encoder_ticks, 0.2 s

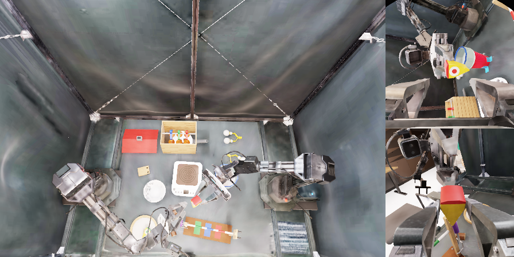R joints -11 -5 43 119 61 -122, -86 -35 280, -63 77 3, 75 62 -23, 30. L joints -42 8 7 75 76 -24, -130 24 301, 58 -76 -30, -36 9 -93, 68. Camera -226 7 1233, 43 -1 -90, 2 -100 2
1926,1986,2535,3397,2747,657,30,1571,2137,2125,2897,2917,1770,68

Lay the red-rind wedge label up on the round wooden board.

1928,2004,2542,3450,2791,620,15,1568,2139,2123,2900,2919,1768,69
